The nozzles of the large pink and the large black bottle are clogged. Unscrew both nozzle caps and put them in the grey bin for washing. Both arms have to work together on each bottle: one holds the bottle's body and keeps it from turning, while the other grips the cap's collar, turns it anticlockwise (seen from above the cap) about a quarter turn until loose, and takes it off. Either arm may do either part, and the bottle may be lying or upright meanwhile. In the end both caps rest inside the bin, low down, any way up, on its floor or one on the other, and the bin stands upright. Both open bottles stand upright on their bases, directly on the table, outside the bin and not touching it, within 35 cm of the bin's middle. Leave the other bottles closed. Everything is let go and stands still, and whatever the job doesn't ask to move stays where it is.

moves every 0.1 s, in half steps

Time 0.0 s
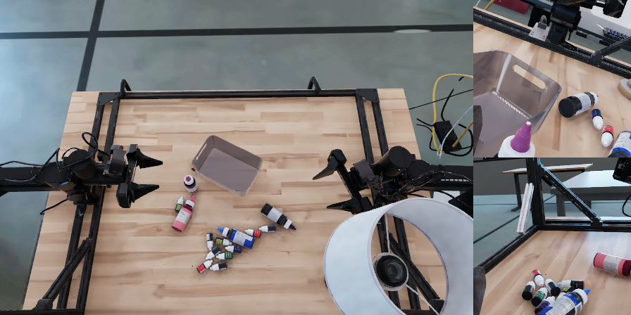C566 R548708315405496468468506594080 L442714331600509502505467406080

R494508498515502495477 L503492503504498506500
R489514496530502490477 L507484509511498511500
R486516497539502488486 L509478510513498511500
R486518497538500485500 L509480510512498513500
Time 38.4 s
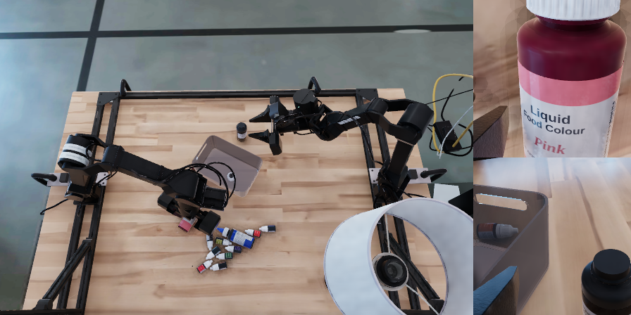C566 R504730376404529503506510599050 L457754307489598482586501449057

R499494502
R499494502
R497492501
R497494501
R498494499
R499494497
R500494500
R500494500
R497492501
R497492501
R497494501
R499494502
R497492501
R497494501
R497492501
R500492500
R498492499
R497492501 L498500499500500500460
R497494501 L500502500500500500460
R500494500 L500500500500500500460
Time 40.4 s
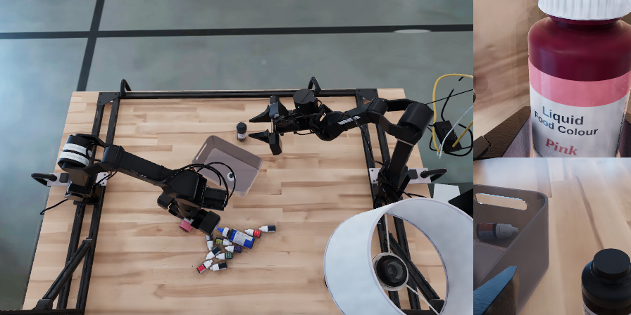C566 R504730376404529503506510599050 L456754307489598482586501449035

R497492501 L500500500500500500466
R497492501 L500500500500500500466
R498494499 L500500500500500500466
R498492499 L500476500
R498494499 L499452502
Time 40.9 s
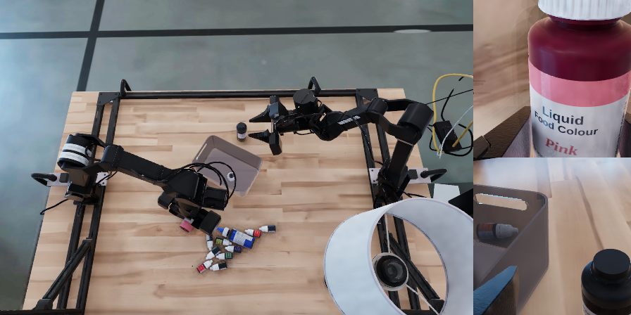C566 R504730376404529503506510599050 L457752307489598482586500449035

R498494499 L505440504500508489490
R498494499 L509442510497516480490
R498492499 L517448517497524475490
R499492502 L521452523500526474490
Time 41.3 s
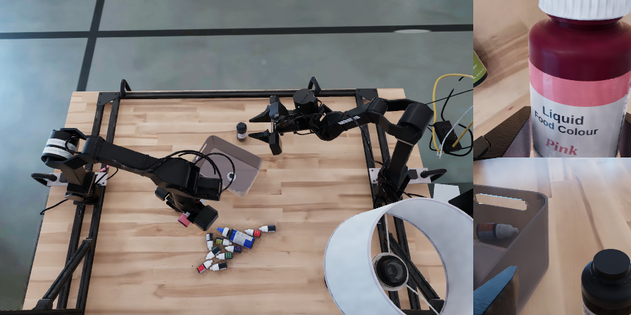C566 R504730376404529503506510599050 L459741309498598481579489439035

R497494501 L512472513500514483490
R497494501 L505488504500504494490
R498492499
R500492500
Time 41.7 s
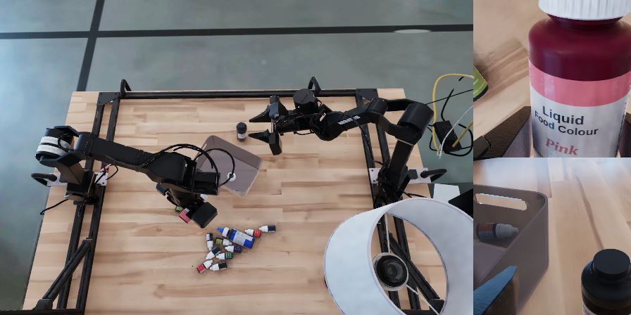C566 R504730376404529503506510599050 L460738311502598481576486436035

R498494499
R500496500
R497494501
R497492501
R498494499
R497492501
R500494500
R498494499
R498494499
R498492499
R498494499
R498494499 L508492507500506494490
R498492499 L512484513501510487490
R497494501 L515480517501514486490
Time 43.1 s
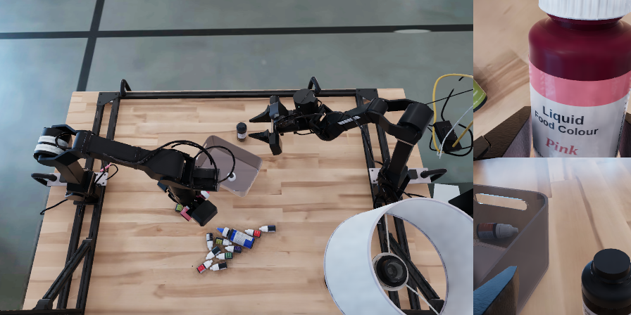C566 R504730376404529503506510599050 L461736312507598481572482433035

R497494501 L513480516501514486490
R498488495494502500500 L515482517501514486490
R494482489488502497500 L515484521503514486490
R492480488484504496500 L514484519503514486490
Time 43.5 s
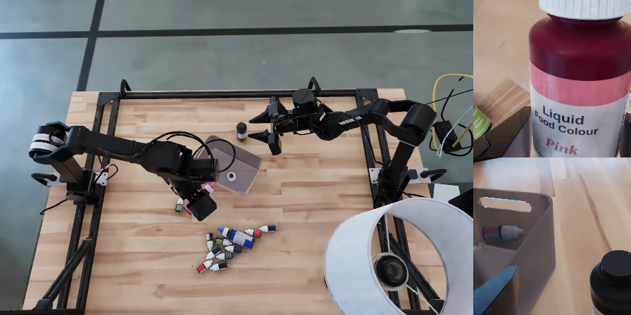C566 R503729375405531502508515599050 L464733316514597481563476426035

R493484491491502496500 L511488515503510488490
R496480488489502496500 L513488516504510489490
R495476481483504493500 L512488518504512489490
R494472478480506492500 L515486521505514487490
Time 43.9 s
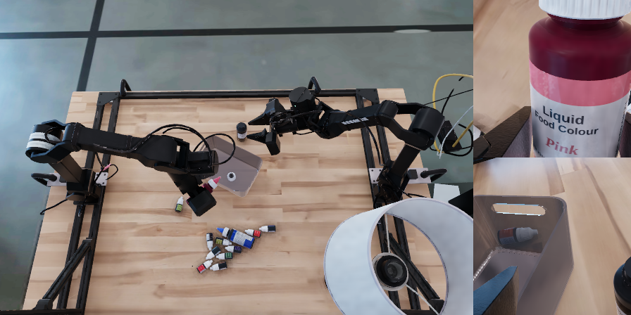C566 R502726372407537502512525596051 L467731320520596482555474421035

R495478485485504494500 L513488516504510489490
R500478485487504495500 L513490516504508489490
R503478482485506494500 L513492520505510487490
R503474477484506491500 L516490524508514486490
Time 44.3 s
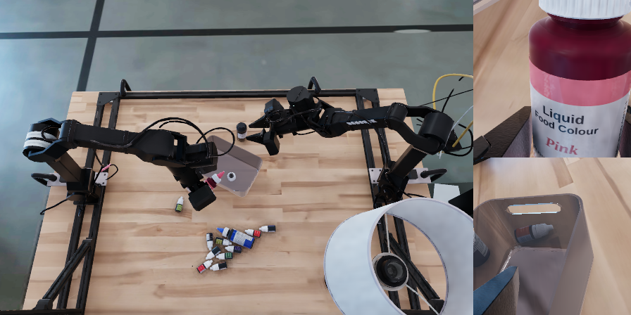C566 R503723368409542501517534592051 L470729323527595483547472416035

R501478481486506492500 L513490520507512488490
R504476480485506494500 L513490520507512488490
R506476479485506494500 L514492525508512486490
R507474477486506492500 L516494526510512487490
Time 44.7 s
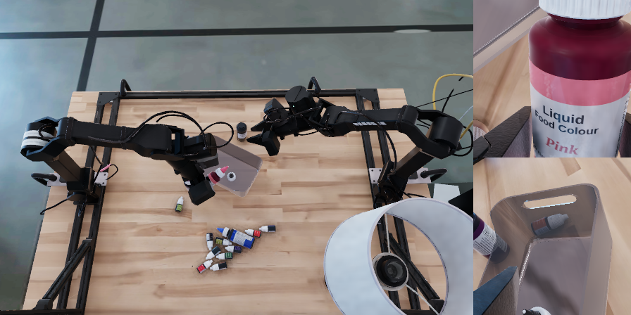C566 R504720364412548500524543587051 L472727328534593486537473411035

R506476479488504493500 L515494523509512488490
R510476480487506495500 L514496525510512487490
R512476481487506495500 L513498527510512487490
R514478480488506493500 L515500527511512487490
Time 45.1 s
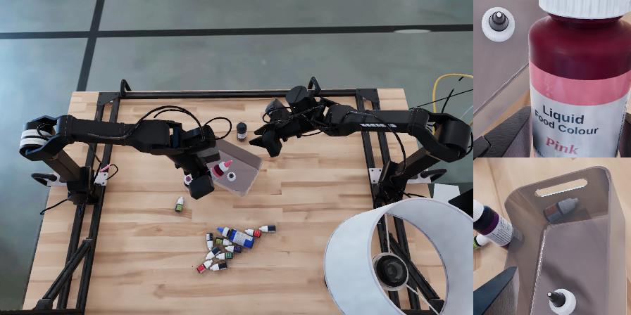C566 R506717360416554499530549582051 L475726333541590489527476407035

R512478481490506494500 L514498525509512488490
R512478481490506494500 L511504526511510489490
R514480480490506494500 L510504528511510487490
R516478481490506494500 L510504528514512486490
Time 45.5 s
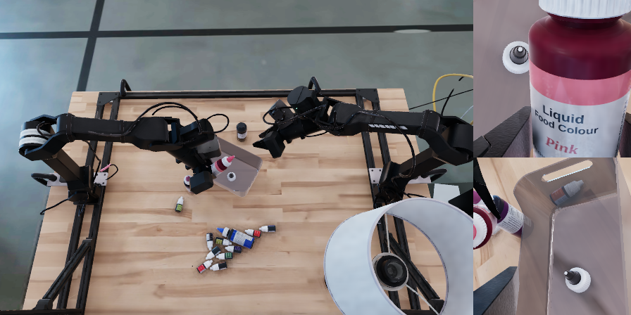C566 R509714356419559499537552577051 L478727339548587492518481403035

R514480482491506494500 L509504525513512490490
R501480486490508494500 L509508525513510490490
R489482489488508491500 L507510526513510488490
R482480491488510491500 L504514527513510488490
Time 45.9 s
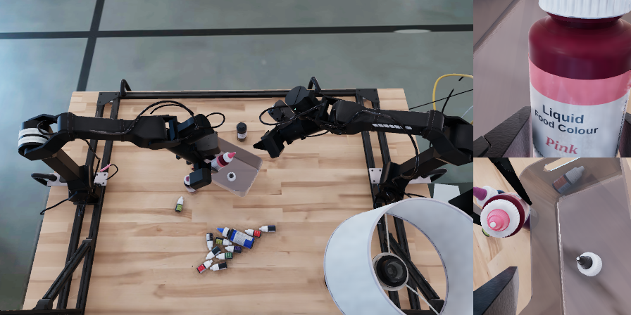C566 R509711353423564499544555571051 L479729344554584496509489401035

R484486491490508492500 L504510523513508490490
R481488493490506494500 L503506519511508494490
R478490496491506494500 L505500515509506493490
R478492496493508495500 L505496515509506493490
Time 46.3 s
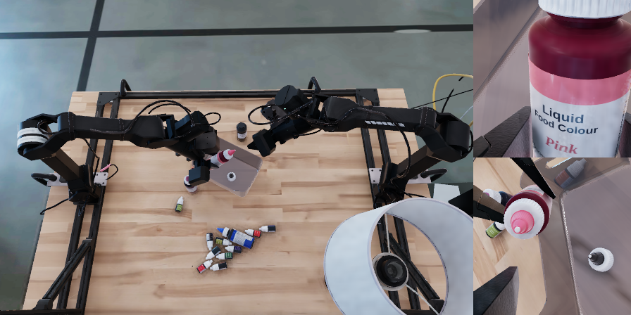C566 R506710352427568498551556565051 L480730348558581499504496400035

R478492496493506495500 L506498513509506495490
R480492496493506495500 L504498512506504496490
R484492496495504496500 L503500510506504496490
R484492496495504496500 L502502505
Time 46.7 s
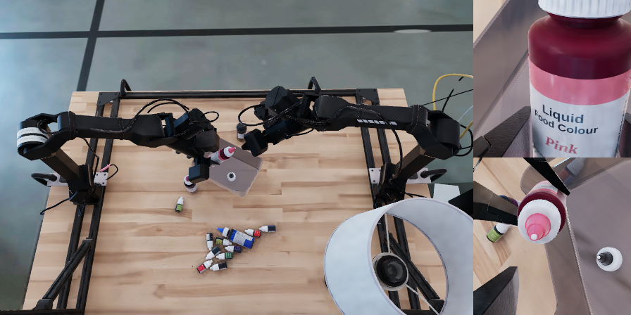C566 R502710351430572498556556561051 L481730350560580500501500400035

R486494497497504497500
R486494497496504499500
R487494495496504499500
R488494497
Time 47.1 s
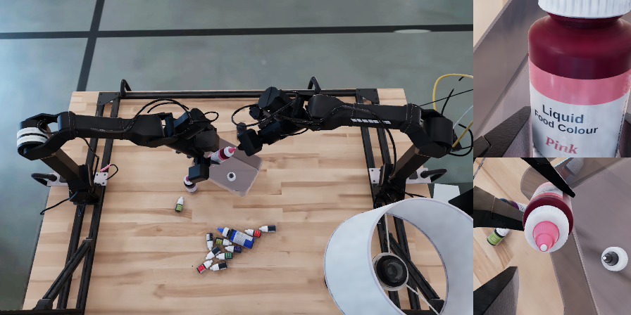C566 R500710350432574499560556557051 L481730350561580500500500400035

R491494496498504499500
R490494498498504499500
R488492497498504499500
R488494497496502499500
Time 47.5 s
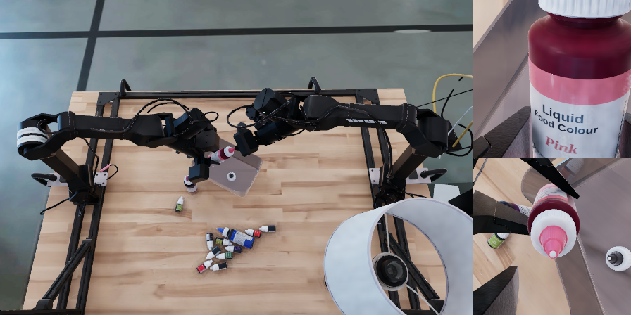C566 R498710350434575499562555555051 L481730350561580500500500400035

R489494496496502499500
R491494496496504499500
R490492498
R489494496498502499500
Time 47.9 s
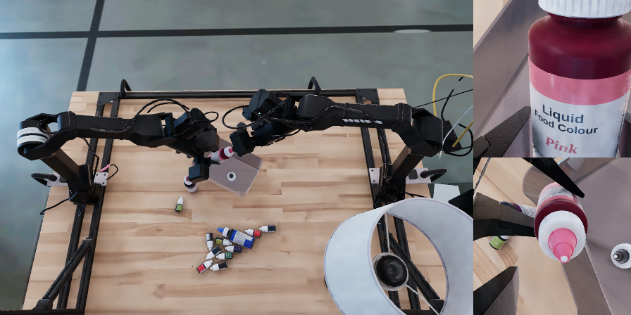C566 R496710349435576499565555553051 L481730350561580500500500400035

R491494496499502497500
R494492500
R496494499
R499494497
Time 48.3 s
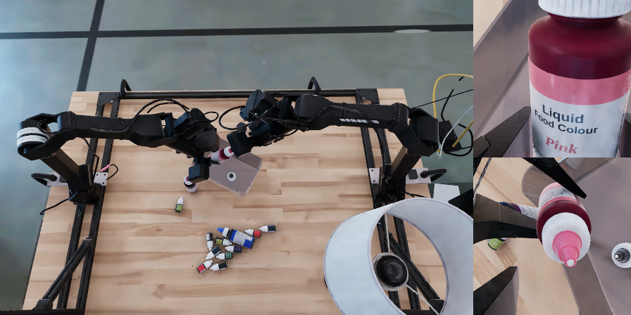C566 R496710349437578499566554552051 L481730350561580500500500400035

R500494500
R498494499
R498494499
R498492499
R497492501
R498494499
R498492499
R498494499
R499494502
R498494499
R499496497
R498494499
R500496500
R498494499
R498494499
R483510504
R454542508501502503500
R447554509
R470530505
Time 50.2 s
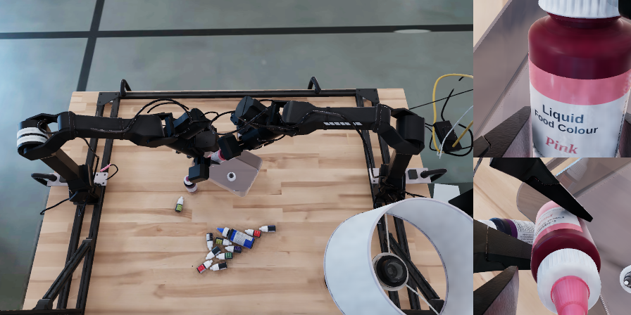C566 R489718350437577500566554552051 L481730350561579500500500400035

R494504500
R500496500
R498494499
hold
R497494501
R498496499
R499496502
R499496502
R498496499
R498496499
hold
hold
R498496499
R499496502
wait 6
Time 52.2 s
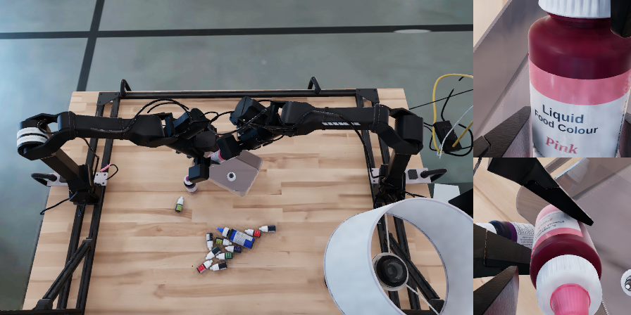C566 R488718350436577500566555552051 L481730350561579500500500400035

hold
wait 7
R501500498500500500460
R500502500500500500460
R498500499499500502462
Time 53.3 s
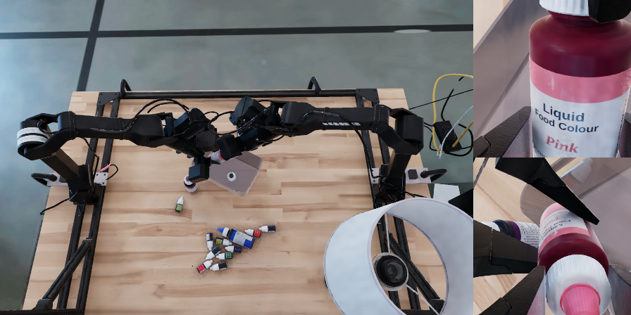C566 R488717350436576500565555552027 L481730350561579500500500400035

R500502500500500500474
R503504499498500499474
R500500500500500500474
R502502501533466498490
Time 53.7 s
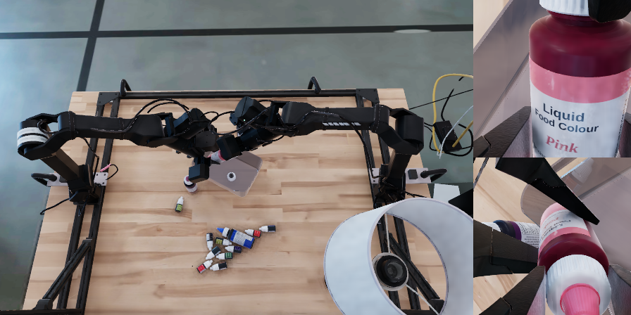C566 R488717350435576500564554555027 L481730350561579501500500400035

R500502500565430498490
R501502498581412498490
R500502500581412498490
R502502501580414499490
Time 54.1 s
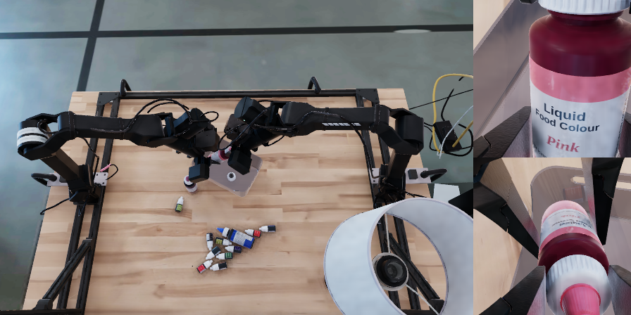C566 R488717350435576500514513598027 L481729350561579501501500400035

R500502500580414499490
R502504501581414498490
R502504501581414498490
R502504501581414498490
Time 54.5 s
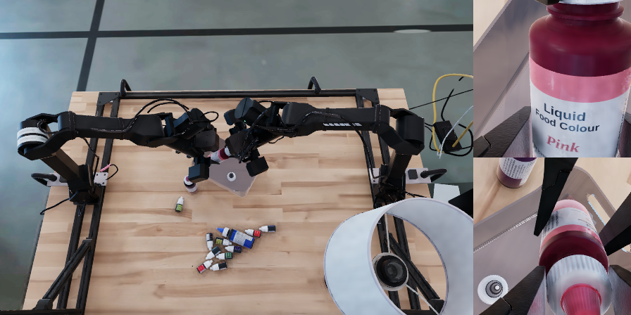C566 R488717350435576499454461580027 L480730350560580501501500400035

R502504501581414498490
R506496502548448498490
R512488503515484500490 L503494499
R516480502
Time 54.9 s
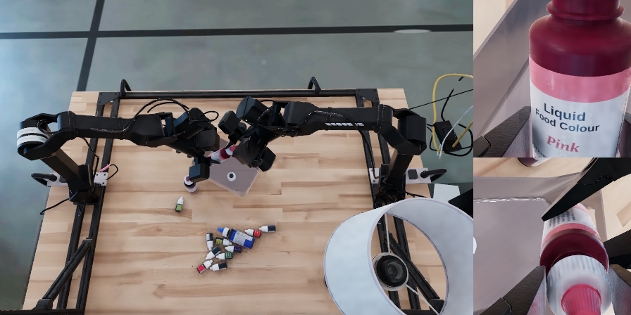C566 R489715350435576499434444549027 L481729350561579501501501400035

R520480504
R516484504 L496506499
R508494501 L497504501
L497504501
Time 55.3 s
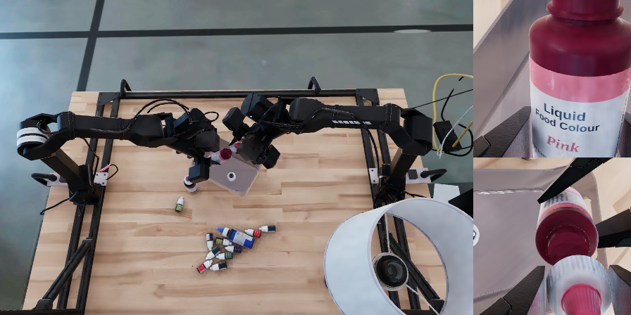C566 R492713351435576500434444550027 L481729350561579500500500400035

L499504504
hold
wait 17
L488500525505486493490
L474500548510472487490
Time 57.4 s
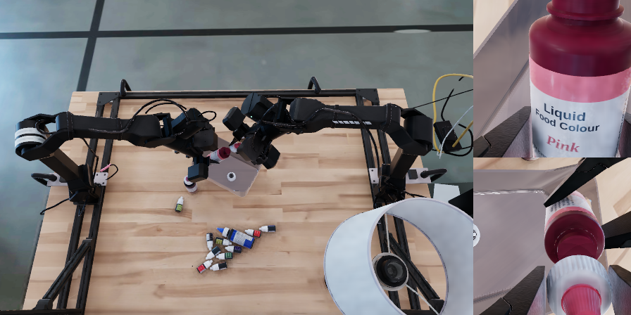C566 R492713351435576500434444550027 L479730353563578505505502400035

L469494561511466483490
L469486561510466485490
L470482559510468485490
L470480559513466484490
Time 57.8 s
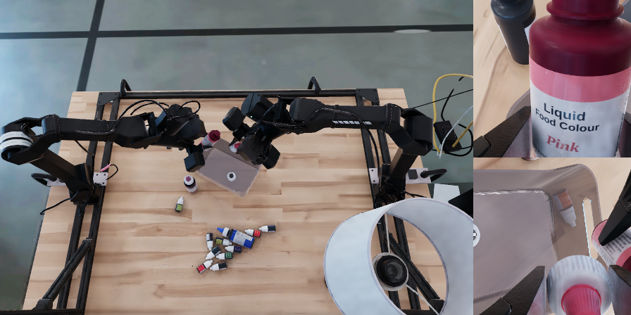C566 R492713351435576500434444550027 L473727365567569526529508405035

L469482561513466484490
L467484560513466484490
L469488563511466483490
L469490561511468483490
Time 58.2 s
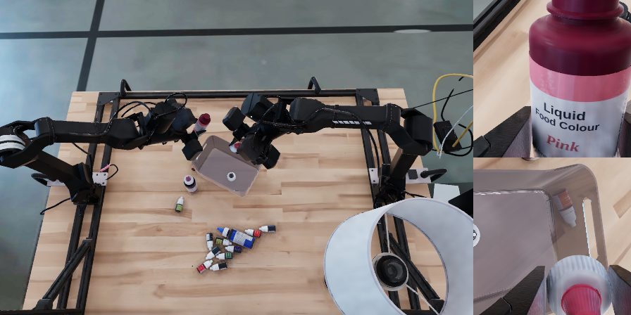C566 R492713351435576500434444550027 L467724377566558548551512415035

L467496562513468484490
L467500560513466484490
L467508560511466483490
L470516559511466483490
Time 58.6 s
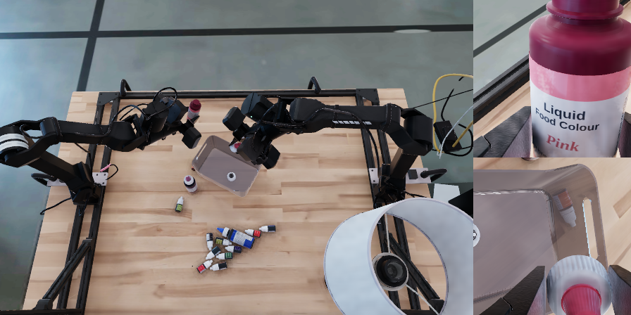C566 R492713351435576500434444550027 L460725389558546567571512430035

L471524557513466484490
L472530555513466484490
L472540549511468483490
L473544545511466483490
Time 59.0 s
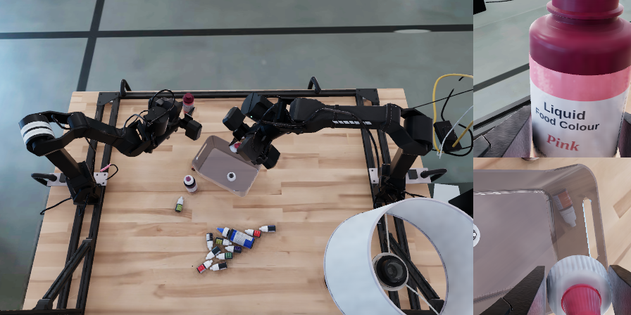C566 R492713351435576500434444550027 L455732400545534583586508449035

L479550537510466485490
L484550530510470485490
L488534519508480490490
L494528509506486491490
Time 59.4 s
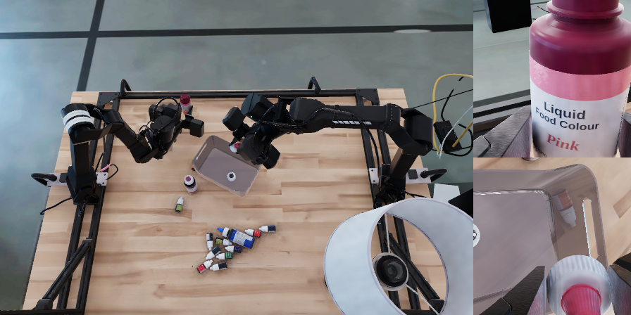C566 R492713351435576500434444550027 L451740405532524591594504466035

L498532506505488493490
L498530506505488493490
L499522504504490495490
L499516502501492496490
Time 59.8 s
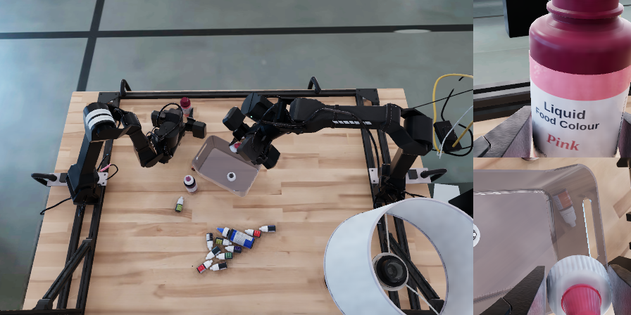C566 R492713351435576500434444550027 L451746406526521594596501473035

L502512501
L502512501
L499512502
L500510500
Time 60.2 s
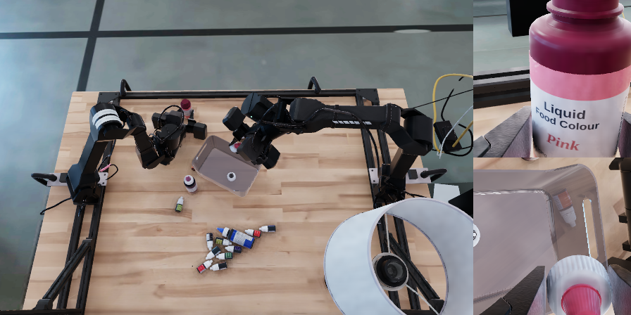C566 R492713351435576500434444550027 L451748406525521595597501474035

L500510500
L502510501
L500508500
L500504500
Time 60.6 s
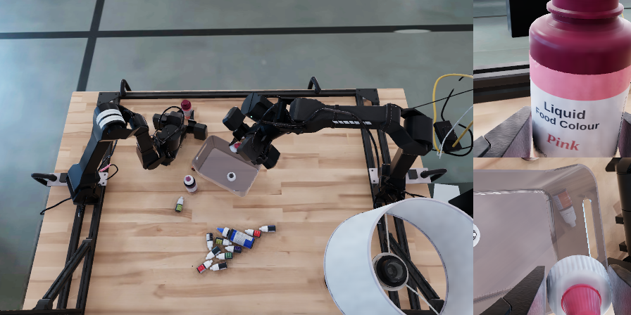C566 R492713351435576500434444550027 L451749406525520595597500474035

hold
L498504499
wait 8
R495508502501500498490
R481524505499504491490
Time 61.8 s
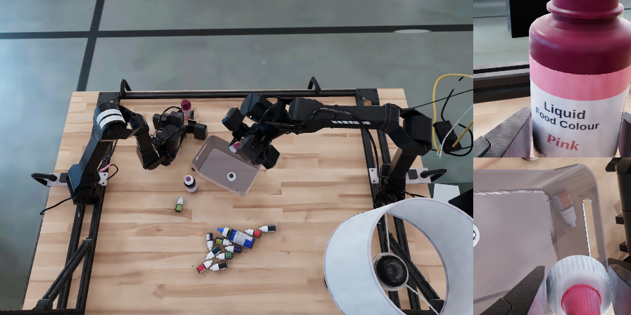C566 R491714351436577500434444550027 L451749406525520595597500474035

R464552509496508483490
R452580511496510477490
R450600512496512473490
R452610511497514471490
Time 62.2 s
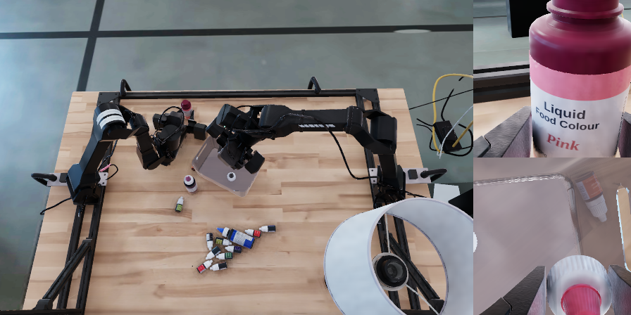C566 R482730353449586502429457556027 L451749406525520595597500474035

R457614511497514471490
R467608506498512473490
R479586505499510480490
R488556504500506489490
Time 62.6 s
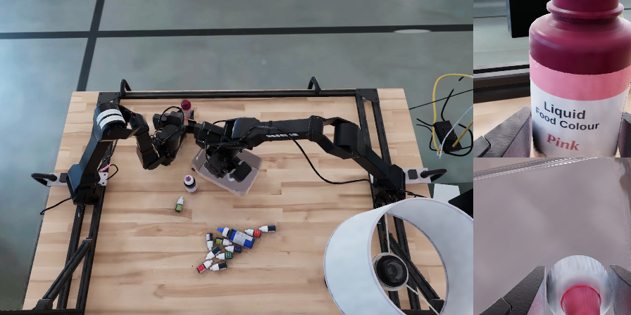C566 R477750354465593505427470562027 L451749406525520595597500474035

R495522502
R498504499
hold
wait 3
R500502500500500500517 L500502500500500500517
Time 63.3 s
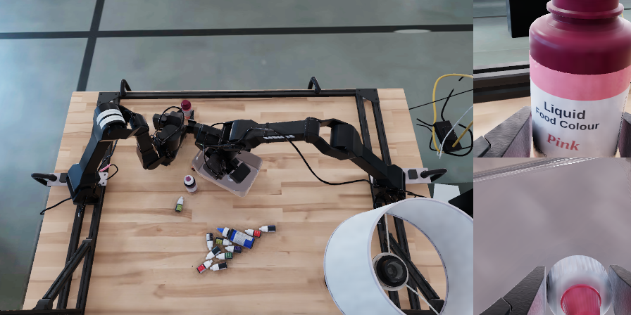C566 R477752354466594505427470562027 L451749406525520595597500474036

R501500503500502500517 L500500500500500500517
R502502501501502498515 L500502500500500500515
hold
L502496501
